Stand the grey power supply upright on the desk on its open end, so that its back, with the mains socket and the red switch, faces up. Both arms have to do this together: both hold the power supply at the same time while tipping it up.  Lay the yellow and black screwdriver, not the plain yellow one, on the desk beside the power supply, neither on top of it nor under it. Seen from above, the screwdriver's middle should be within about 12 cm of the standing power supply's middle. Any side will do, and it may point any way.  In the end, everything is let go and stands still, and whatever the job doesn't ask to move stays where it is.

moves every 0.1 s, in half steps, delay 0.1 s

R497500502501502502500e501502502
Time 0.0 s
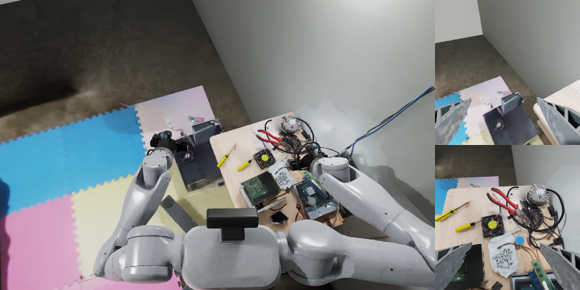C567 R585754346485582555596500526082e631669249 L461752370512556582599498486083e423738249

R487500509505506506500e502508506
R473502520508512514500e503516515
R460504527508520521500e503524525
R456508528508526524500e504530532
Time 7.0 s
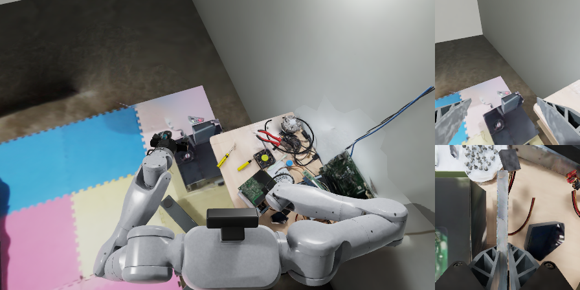C567 R566799308509599507569499427004e625700275 L461752370512556582599498486083e423738249

R510486527503464500497
R509488528503464500497
R507488530503462500497
R505488531503462500497
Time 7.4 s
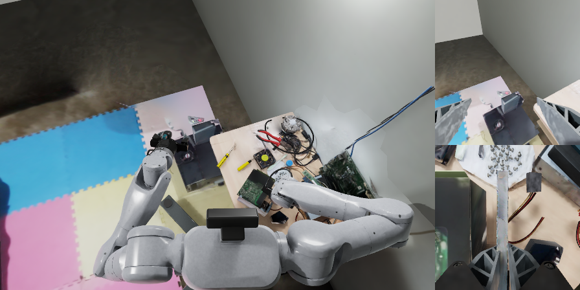C567 R568798312506599509586499449004e626697275 L461752370512556582599498486083e423738249

R504490532503464500497
R504490532503464500497
R501490532503462500497
R496490532503462500497
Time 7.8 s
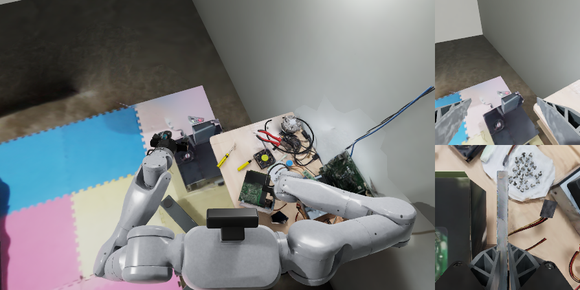C567 R569797317503599510597500475004e626695275 L461752370512556582599498486083e423738249

R495490534503464500497
R492492533501464502497
R489492533501462502497
R488492531503462500497
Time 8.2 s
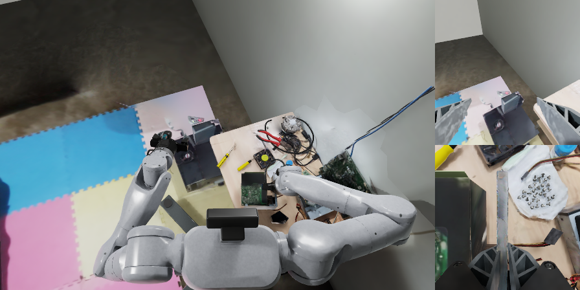C567 R568796323500599511600499502004e626695276 L461752370512556582599498486083e423738249

R485492531501462502497
R484492529501462502497
R483492530501462502497
R481492529501462502497
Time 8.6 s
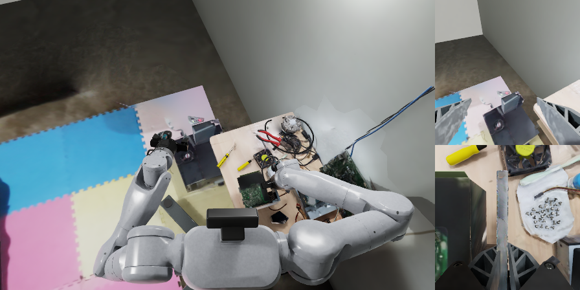C567 R566795328497599511595499530004e625695279 L461752370512556582599498486083e423738249

R479494528501462502497
R480494527501462502497
R479494525501462502497
R479494525501464502497
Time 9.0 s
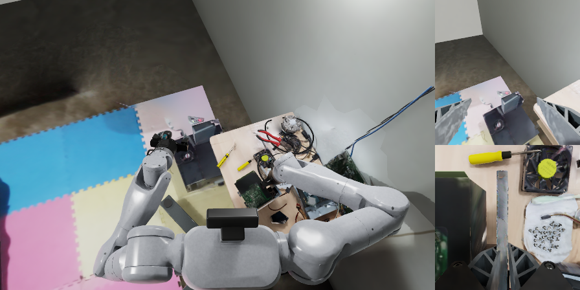C567 R564795333494599510583499555004e623696283 L461752370512556582599498486083e423738249

R477494522501464502497e487480537
R477494519501462502497e485474543
R479490525501460502497
R480490527503462500497
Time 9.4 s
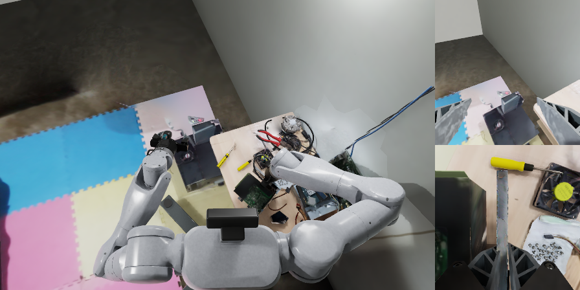C567 R560795335491599507565500576004e621693289 L461752370512556582599498486083e423738249

R477492519501462502497
R476494515501462502497e478468544
R484494512500478500497e482470533
R488490514502476499497
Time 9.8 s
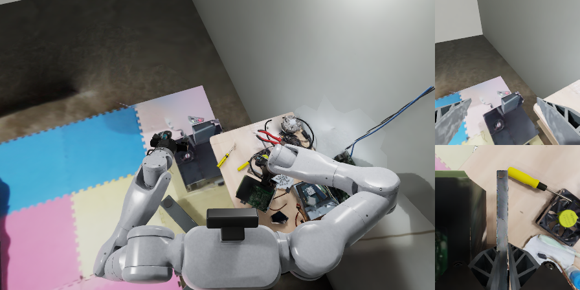C567 R557795338489599505544500590004e618689296 L461752370512556582599498486083e423738249

R484492512501470502497
R488494507500478500497
R487494509500476500497e480474527
R485496506501470502497e477470529
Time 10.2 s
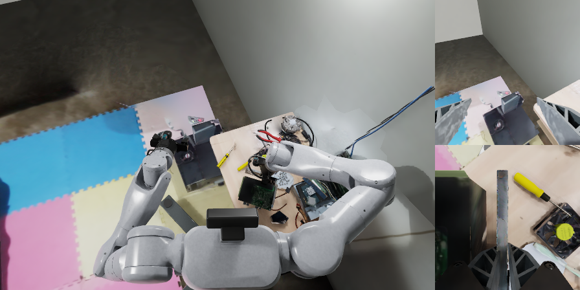C567 R555794339489599503528500596004e615686300 L461752370512556582599498486083e423738249

R488494507500476500497
R489494505500476500497
R488496504501470502497
R491496502500478500497
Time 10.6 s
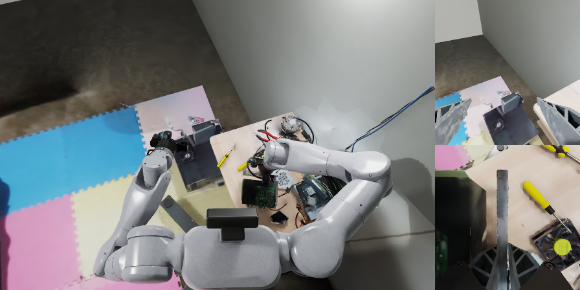C567 R553794340488599501509500600004e611682305 L461752370512556582599498486083e423738249

R491496502500476500497
R489498498501468502497
R493498498500476500497
R495496496500478500497
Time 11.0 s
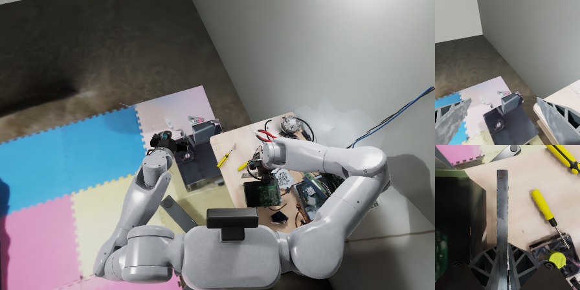C567 R552795339488599499490500600004e608680308 L461752370512556582599498486083e423738249

R493496498500472500497
R495496496500476500497
R496498495500478500497
R498498494500478500497
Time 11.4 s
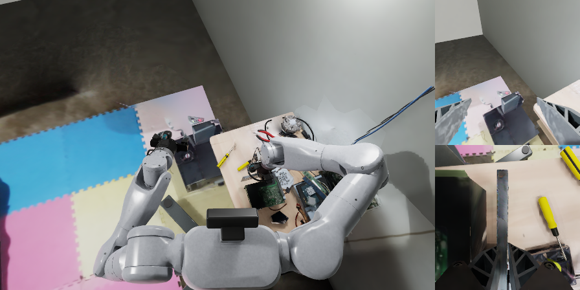C567 R551795338489599497473500596004e606678309 L461752370512556582599498486083e423738249

R498498491500476500497
R498496497500484500497
R498496494500486500497
R498498491500482500497
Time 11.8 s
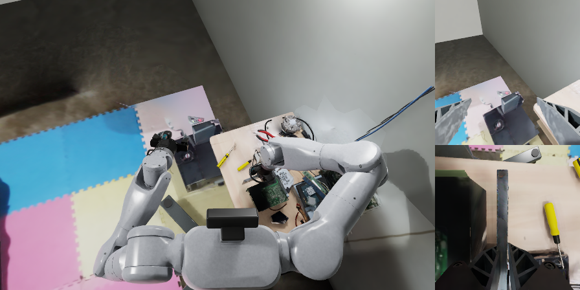C567 R551795337489599496460500592004e605677310 L461752370512556582599498486083e423738249

R500498493498486501497
R496496495498494501497
R498496501
hold
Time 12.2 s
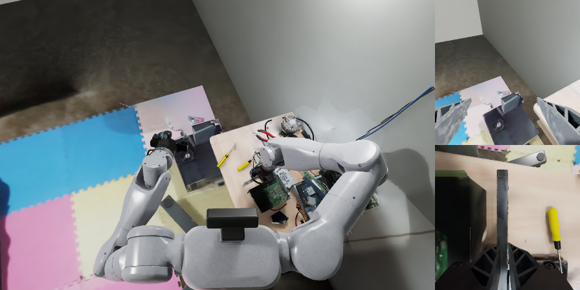C567 R551795336489599494454500589004e605676311 L461752370512556582599498486083e423738249

hold
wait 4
L518512487505508496460
L537524473508516494460
L545542457506522495460
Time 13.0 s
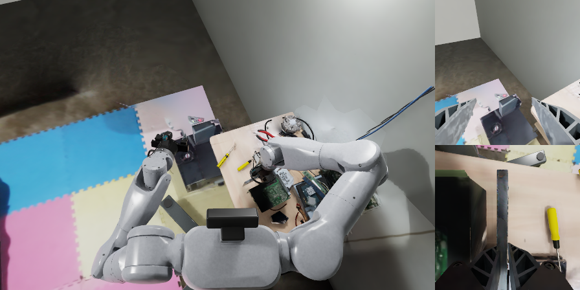C567 R551795337489599495454500589004e605676311 L464752369516553583598497483060e421736247

L547544453508522494480e462462458
L548546450508520494492e467464462
L528536464503514498500
L528536464503514498500
